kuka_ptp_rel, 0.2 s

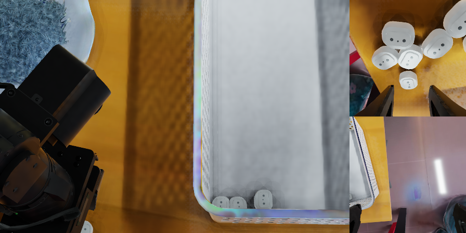R joints -12 75 90 -79 -6 -12, 273 -270 300, 45 1 -89, 2 -100 0, 90. L joints -22 70 28 -43 13 -112, 146 132 30, -1 -24 -97, 100 -1 0, 34. Camera 25 -6 770, 33 10 -94, 29 -96 0

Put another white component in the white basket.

L: PTP_REL {A1 0.19, A2 1.02, A3 -1.13, A4 2.11, A5 0.02, A6 0.20}
L: GRIP(34.9)
